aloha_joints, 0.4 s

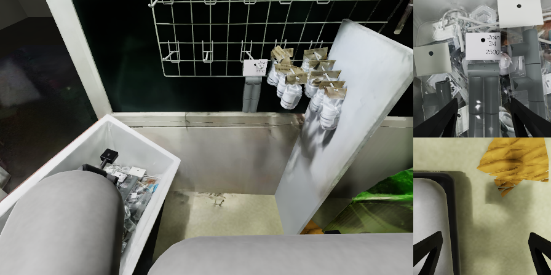R joints 56 32 18 -136 13 69 -3, 189 -301 280, 14 -9 -99, 1 -100 9, 89. L joints 14 29 16 -106 -25 53 -45, 465 439 368, 42 11 -90, -26 -94 -23, 55. Torso joints 280. Base. Camera 64 64 1012, 70 1 -72, -1 -100 -2
[0.249, 0.508, 0.288, -1.854, -0.428, 0.919, -0.777, 0.61, 0.969, 0.552, 0.309, -2.381, 0.232, 1.196, -0.057, 0.99, 0.280, 0.000, 0.000, 0.000]

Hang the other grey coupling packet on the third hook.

[0.212, 0.485, 0.272, -1.764, -0.426, 0.876, -0.748, 0.62, 0.969, 0.552, 0.309, -2.381, 0.232, 1.196, -0.057, 0.99, 0.280, 0.000, 0.000, 0.000]
